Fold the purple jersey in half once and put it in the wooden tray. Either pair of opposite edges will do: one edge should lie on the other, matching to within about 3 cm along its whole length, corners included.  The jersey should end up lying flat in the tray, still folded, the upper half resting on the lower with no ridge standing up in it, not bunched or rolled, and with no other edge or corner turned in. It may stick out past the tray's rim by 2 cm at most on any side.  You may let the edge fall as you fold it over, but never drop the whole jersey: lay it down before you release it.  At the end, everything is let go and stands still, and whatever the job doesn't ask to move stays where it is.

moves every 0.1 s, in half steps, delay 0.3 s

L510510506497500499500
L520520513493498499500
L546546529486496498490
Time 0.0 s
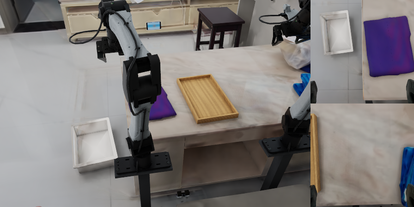C539 R629622504493588547599500514098 L462625478494588547599498516098

L566568543480492496490
L581592555476488496485
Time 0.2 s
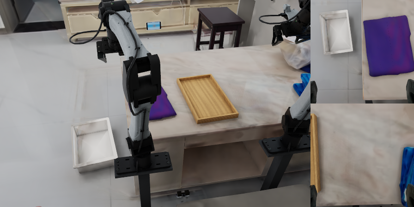C539 R629622504493588547599500514098 L463626479495589545599497515098

L588602559471482496490
L588610559471480496487
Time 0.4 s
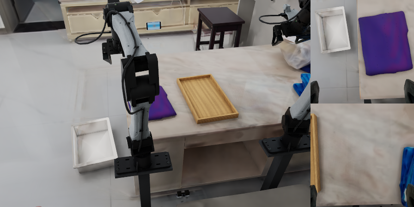C539 R629622504493588547599500514098 L472634483498592539599497512086

L588612559472478498491
L584616556474478497487
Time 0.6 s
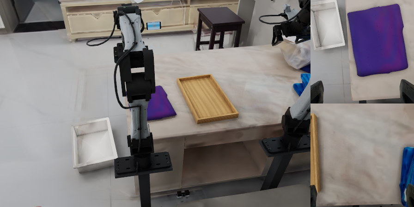C539 R629622504493588547599500514098 L478640487498595532599498512080

L584620556476480496491
L580624552476480496489
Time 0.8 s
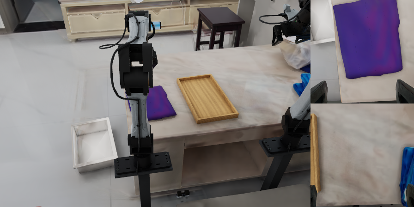C539 R629622504493588547599500514098 L486650492499597523599498514071

L580628547478482496493
L574618546482484496491
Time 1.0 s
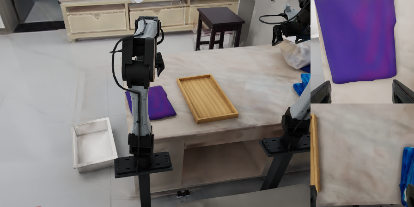C539 R629622504493588547599500514098 L494661497499599516598499517063

L572604545486488494494
L556568541492490493495
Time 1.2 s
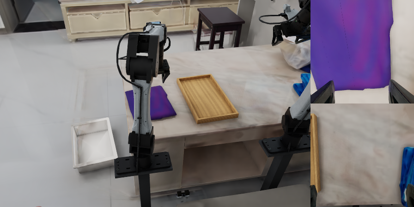C539 R629622504493588547599500514098 L501677500497600505598502521055

L547540539500492491500
L532508533505492493500
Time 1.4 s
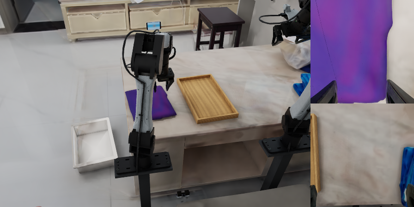C539 R629622504493588547599500514098 L505687502497600498597504523051

L525494528508494494500
L519488524508496494500
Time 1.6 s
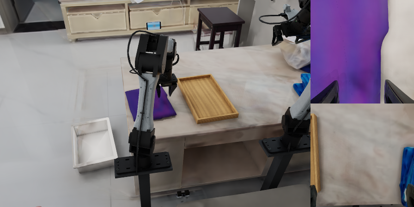C539 R629622504493588547599500514098 L507691503497600496597504524050

L517490521506498495500
L515490521506498495500
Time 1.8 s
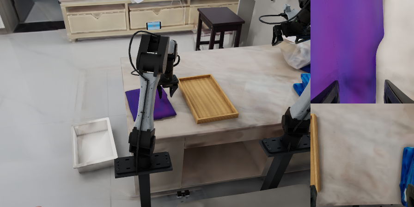C539 R629622504493588547599500514098 L508691504498600496597503525050

L515490521507498496500
L513492516505498497500
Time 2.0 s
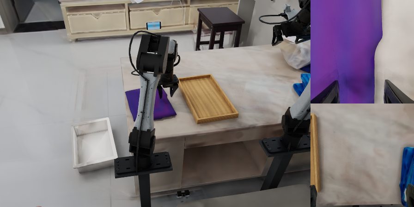C539 R629622504493588547599500514098 L508691504498600496597503525050

L508498507
L504500504
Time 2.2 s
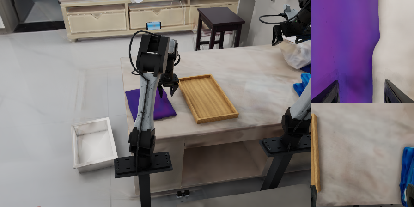C539 R629622504493588547599500514098 L509690506499600498597501526050

hold
hold
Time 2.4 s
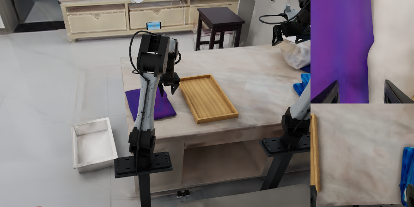C539 R629622504493588547599500514098 L510690506500600499596501526050

hold
hold
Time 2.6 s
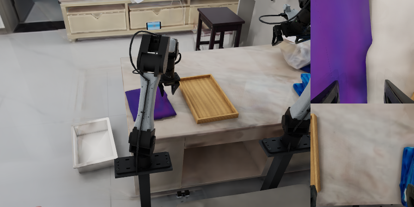C539 R629622504493588547599500514098 L510690506500600499596501527050

L505504497
L509508496
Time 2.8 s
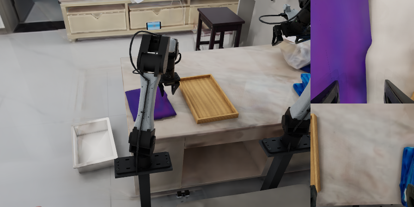C539 R629622504493588547599500514098 L510690507500600499596500527050

L512526492
L512542487
L503548479494500501500
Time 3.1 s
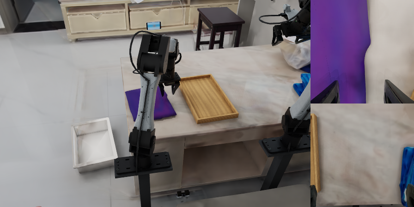C539 R629622504493588547599500514098 L511690507500600500596500526050

L493548472488500504500
L489534474490498503500
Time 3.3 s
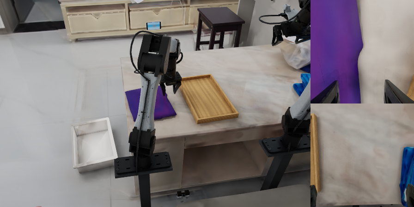C539 R629622504493588547599500514098 L513691509501600504597498526050

L491524478492498502500
L491518478492498502500
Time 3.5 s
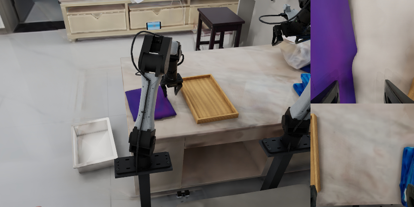C539 R629622504493588547599500514098 L513694508501600503597498526050

L491518478492500502500
L491518478492500502494
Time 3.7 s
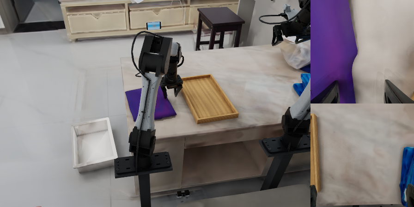C539 R629622504493588547599500514098 L513695508501600503596498526050

L491518478492500502494
L490514480492500502500
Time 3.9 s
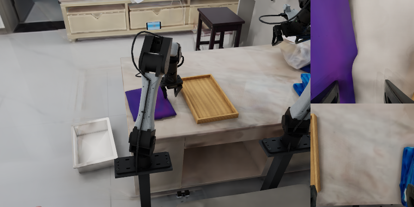C539 R629622504493588547599500514098 L513695508501600503596498526050

L493510481492500502500
L495510485494500501500
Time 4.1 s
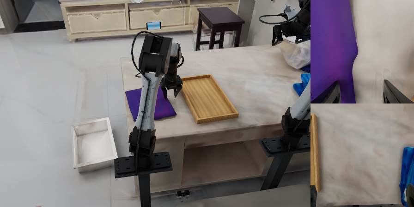C539 R629622504493588547599500514098 L513696508501600502596499526044

L495508485
L496508487494500501460
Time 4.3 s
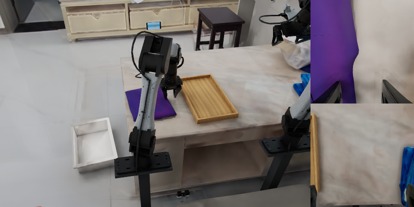C539 R629622504493588547599500514098 L513696508501600502596499526044

L496506487494500501460
L509504491497502495479
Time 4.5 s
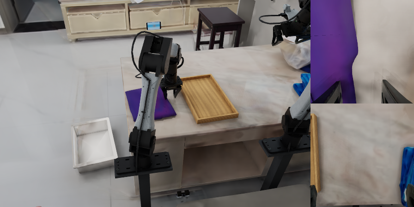C539 R629622504493588547599500514098 L512696507499600502596500527033

L506506495497502499492
L505502497497502499492
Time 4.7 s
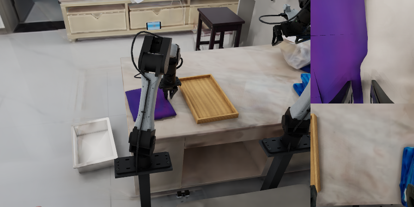C539 R629622504493588547599500514098 L511696507500600501596500527009

L505502497500502500492
L506500499
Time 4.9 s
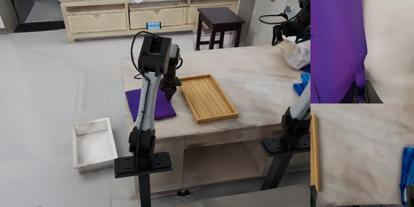C539 R629622504493588547599500514098 L512697506500600501596500527009

L505502497
L504500500
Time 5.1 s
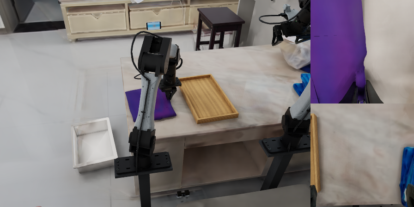C539 R629622504493588547599500514098 L512697506500600500596500527009

L504500500
L504500500
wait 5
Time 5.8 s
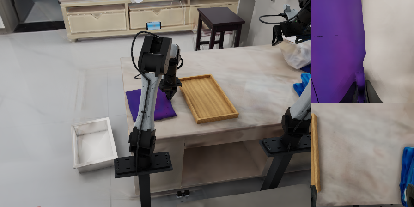C539 R629622504493588547599500514098 L512697506500600500596500527009

L505488502500500496492
L510476502500500491492
L529440504504500478492
L544406507508500467492
L575376516518502451492
L598352531529502441492
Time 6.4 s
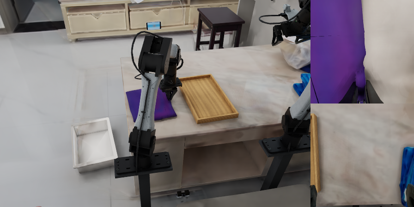C539 R629622504493588547599500514098 L513696504501600498596499527009

L622348542535502436492
L633356543534500434492
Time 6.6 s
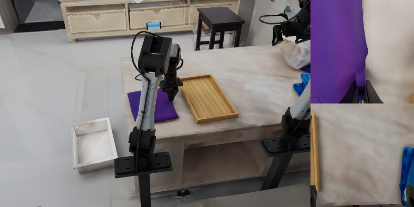C539 R629622504493588547599500514098 L519692502514599494596488526009

L642380543530498438492
L643396540525496443492
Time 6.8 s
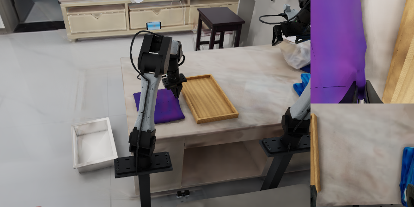C539 R629622504493588547599500514098 L529685503528596499593473523009

L643410545522494446492
L644422547521492447492
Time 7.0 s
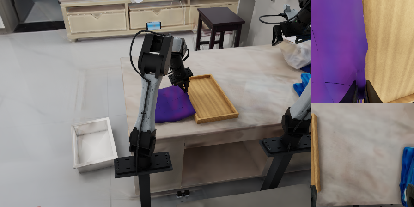C539 R629622504493588547599500514098 L537682504538592501590462521009

L640442548515492450492
L648452545514494448492
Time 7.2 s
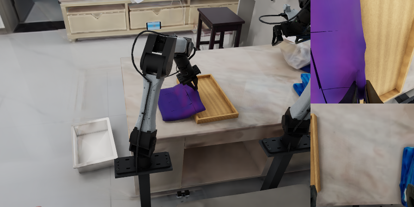C539 R629622504493588547599500514098 L549679505550587506585450518009

L632462541509494451492
L618462544508492453492
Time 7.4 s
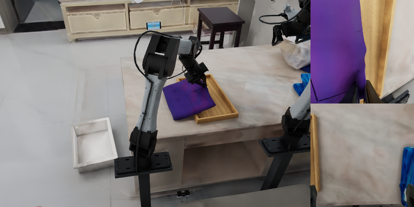C539 R629622504493588547599500514098 L564678509562578511576437515009

L582460539504492464492
L555458538503490474492
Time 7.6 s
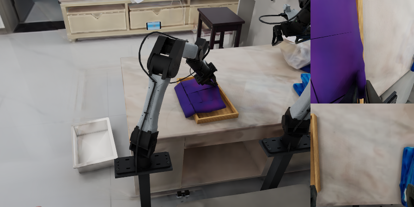C539 R629622504493588547599500514098 L574679510569571512570430513009

L517444534505490475492
L492432533511492472492
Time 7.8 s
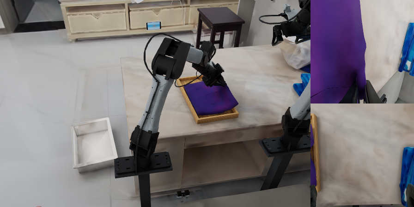C539 R629622504493588547599500514098 L582681511575565512563424514009

L445430521513492464492
L408428508514492457492
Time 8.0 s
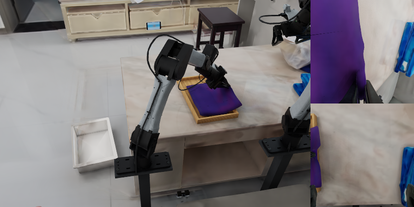C539 R629622504493588547599500514098 L585682512579560513558420515009

L379422509514490448492
L369428507514492444492
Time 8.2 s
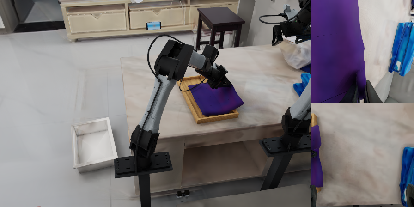C539 R629622504493588547599500514098 L585683511582555513554417513009

L372454499509494460492
L376472493503496479492
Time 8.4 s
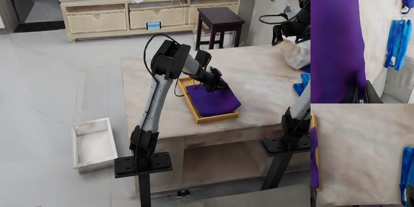C539 R629622504493588547599500514098 L576681510589543516542410511009

L386476495506498495492
L391472501513500504492
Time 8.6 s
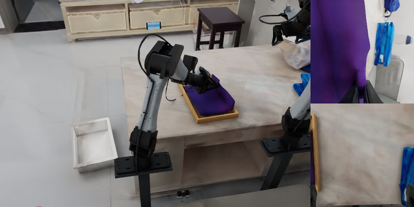C539 R629622504493588547599500514098 L566682509593532519531405511009

L398482506518502522492
L405494512521502537492
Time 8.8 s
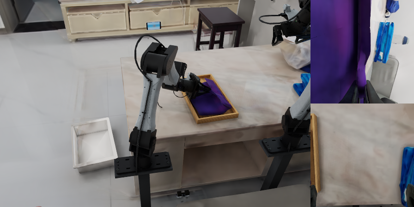C539 R629622504493588547599500514098 L557686506593533517530406519009

L432486525530502534492
L448482539534500532492
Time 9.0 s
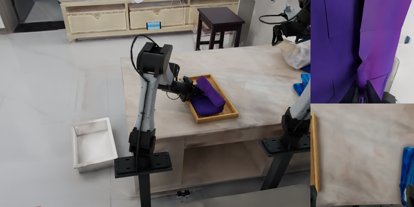C539 R629622504493588547599500514098 L547689501590541512537411525009

L455480545529494521492
L458476546524490517492
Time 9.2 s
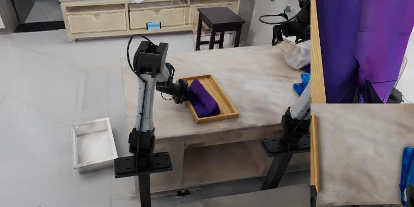C539 R629622504493588547599500514098 L545690500588546509543412522009

L461476547520486513492
L462474546517484512492
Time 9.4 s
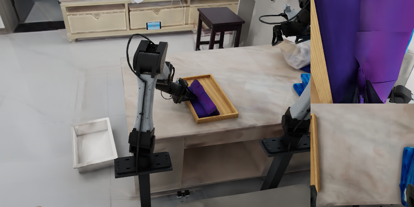C539 R629622504493588547599500514098 L544690500587549508547413517009

L462474546514484511492
L462472546514484511492
